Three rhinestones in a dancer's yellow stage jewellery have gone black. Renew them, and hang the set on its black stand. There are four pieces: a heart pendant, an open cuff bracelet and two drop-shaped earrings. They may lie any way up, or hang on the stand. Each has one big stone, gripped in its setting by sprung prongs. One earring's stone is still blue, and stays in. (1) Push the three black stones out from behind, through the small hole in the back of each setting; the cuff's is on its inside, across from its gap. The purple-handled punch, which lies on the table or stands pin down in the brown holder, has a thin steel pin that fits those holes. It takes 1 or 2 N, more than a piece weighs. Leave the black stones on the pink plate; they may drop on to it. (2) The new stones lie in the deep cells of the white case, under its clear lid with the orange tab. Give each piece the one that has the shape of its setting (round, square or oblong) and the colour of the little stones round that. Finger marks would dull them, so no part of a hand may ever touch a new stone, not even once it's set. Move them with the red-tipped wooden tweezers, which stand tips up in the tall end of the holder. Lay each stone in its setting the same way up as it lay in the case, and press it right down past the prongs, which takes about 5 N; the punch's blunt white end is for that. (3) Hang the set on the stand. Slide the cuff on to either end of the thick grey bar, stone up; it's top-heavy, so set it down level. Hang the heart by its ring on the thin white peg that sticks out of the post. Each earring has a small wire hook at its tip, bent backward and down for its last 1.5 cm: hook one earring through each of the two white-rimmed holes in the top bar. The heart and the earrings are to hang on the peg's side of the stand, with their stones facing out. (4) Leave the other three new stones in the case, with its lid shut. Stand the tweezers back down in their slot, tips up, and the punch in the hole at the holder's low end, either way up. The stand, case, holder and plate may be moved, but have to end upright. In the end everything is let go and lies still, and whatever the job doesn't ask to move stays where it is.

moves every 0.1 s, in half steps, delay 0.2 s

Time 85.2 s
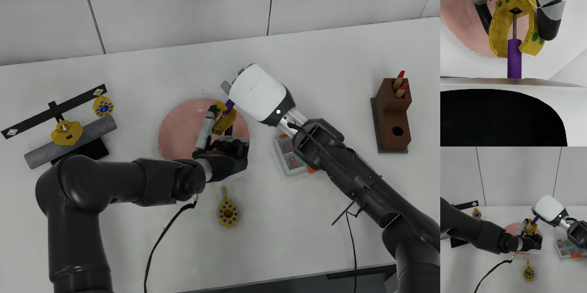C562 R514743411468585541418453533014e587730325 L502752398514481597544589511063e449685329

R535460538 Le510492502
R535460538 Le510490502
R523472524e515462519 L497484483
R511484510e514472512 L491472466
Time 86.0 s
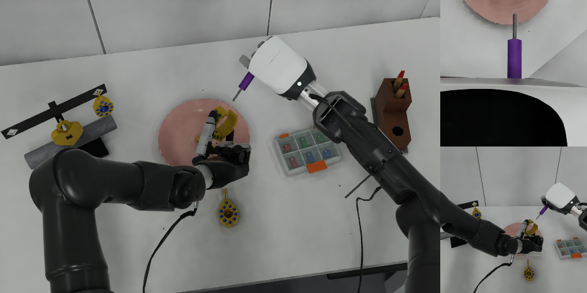C562 R521736418468585541418453533014e590721330 L502748392512482598546588510063e447679329

R502494502 L483500491482478471490e481500495
R502494502 L487502490484480471490
R502494502e509484506 L488502488482480471490
R502494502e509482506 L486506488480480471490
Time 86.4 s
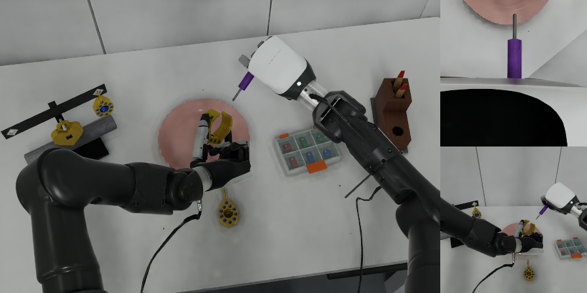C562 R521736418468585541418453533014e590721330 L500746390496492600561579509063e443679328

R504496503 L486504488482480471490
R502494502 L486504488482480471490
R502496500 L488506486480480471490
R502496502 L488504488481480469490
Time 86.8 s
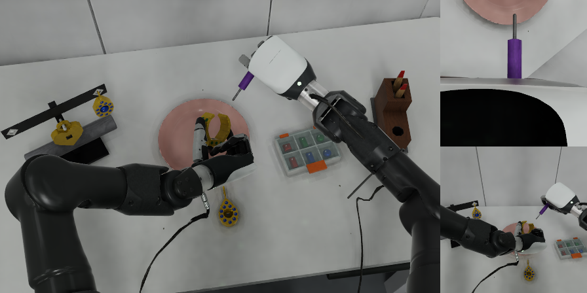C562 R521735419467585541418453533014e591719330 L498746388482507598575566509063e438681327

R502496502 L488504488483480469490
R500496500 L486506486481480469490
R500496500 L488506486480480471490
L488504486480480471490
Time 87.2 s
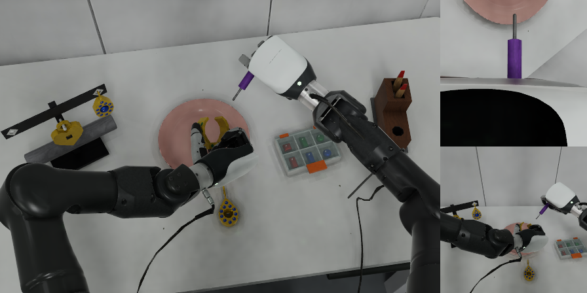C562 R521735419467585541418453533014e591719330 L497747386472525593586549513063e434684325

L490502486481482469490
Re505488505 L490504486483482469490e465536480
Re505486505 L488504484483482469490e465540478
R502496502 L489510480479480468490
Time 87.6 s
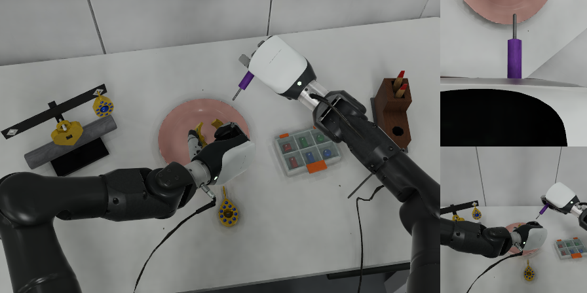C562 R521735419467585541419452533014e592719331 L497746385468542585593532519063e429688323

R500494502 L485512481478480470490
R500494502 L488506486480482471490
L488504484481482469490e470544473
L490504484481482469490e470552471
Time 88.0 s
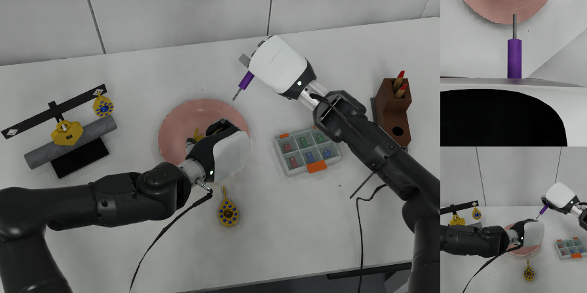C562 R521735419467585541418453533014e592718331 L495747382468560573595515529063e424694320

L487514480479482468490
L485518477478482470490
L485514479478482470490
L487506482481482469490
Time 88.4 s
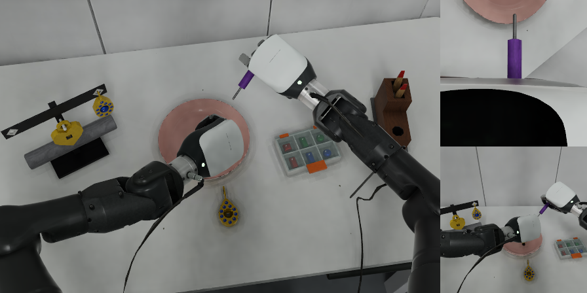C562 R521735419467585541418453532014e592718331 L494747379475576560592499540063e420701315

L486504484483482469490e480556462
L487508480481484469490e482564459
L486520473477482468490
L484524473476482470490
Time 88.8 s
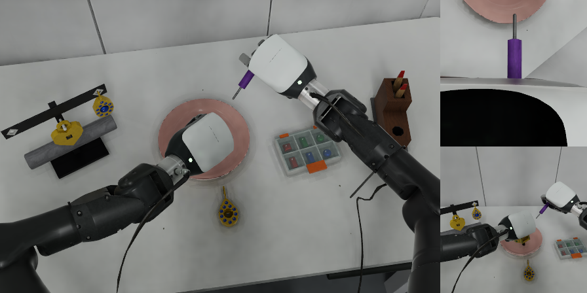C562 R521735419467585541418453532014e592718331 L493745378487586549584484552063e417708310

L483518477478482470490
L483512481481482469490e491556454
L483510481481484469490e494562450
L482522473477484468490
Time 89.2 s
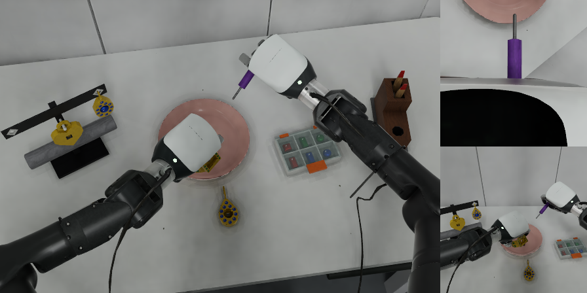C562 R521735419467585541418453532014e592718331 L490747374501594535573475564063e415717304

L485526469476484470490
L484522473479484468490
L479516478481482469490e502556446
L475516480483482469490e507560442
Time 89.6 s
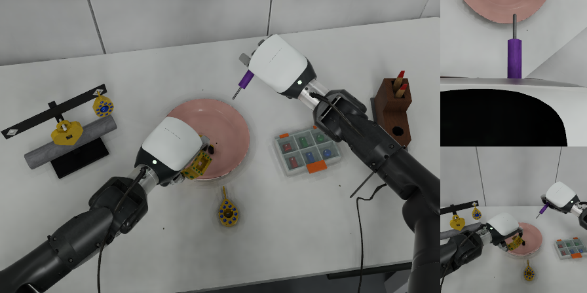C562 R521735419467585541418453532014e592718331 L487750370519596521559472576063e413726295

L480524473481484469490
L487528470480490473490
L489520478485492479490
L485510490492492485490e513532468
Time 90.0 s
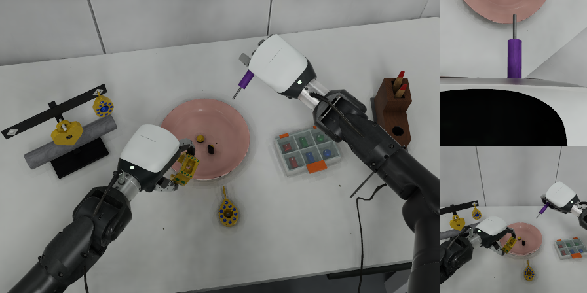C562 R521735419467585541418453532014e592718331 L482753366536593511544472585063e414733287

L485508490494492487490e517534468
L492514487490492486490
L494518485490494486490
L494514487492496487490
